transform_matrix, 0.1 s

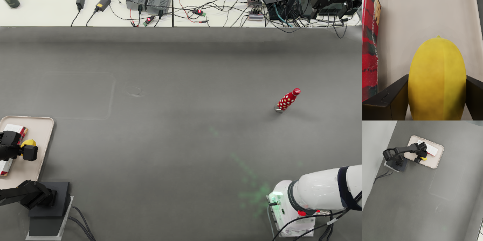R 214 131 57, 42 -4 -91, -15 -99 -3, 42. Camera -71 -558 1032, 40 -1 -92, -1 -100 1
matrix: 0.895 -0.151 0.420 0.214 -0.149 -0.988 -0.038 0.131 0.421 -0.028 -0.907 0.057; gripper: 0.042

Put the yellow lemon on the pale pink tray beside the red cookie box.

matrix: 0.896 -0.148 0.419 0.213 -0.145 -0.989 -0.038 0.131 0.420 -0.027 -0.907 0.045; gripper: 0.037
